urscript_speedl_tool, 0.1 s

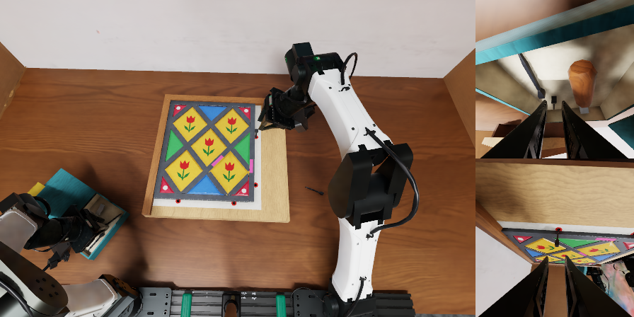R 77 601 398, -51 86 3, -1 4 -100, 22. L -360 724 144, 29 91 28, -69 0 72, 20. Camera 751, 1 90 43, 100 -2 0

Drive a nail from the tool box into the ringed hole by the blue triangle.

speedl(in_tool([0.000, 0.000, 0.000, 0.00, 0.00, 0.00]), a=5) # right
rq_move(191) # right
speedl(in_tool([0.004, -0.006, 0.006, 0.00, 0.00, 0.00]), a=5) # left
rq_move(198) # left
